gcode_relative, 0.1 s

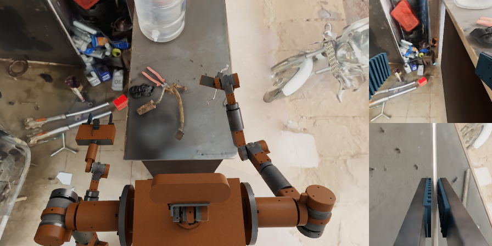R 621 -177 96, 47 -15 -87, -29 -96 1, 6. L 460 401 79, 92 2 -39, 0 -100 -3, 88. Camera -9 14 1246, 34 -2 -94, -2 -100 1

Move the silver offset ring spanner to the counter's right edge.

T1 G91 G1 X0.5 Y-1.1 Z-0.3 A0.0 B0.0 C0.0 S0.0
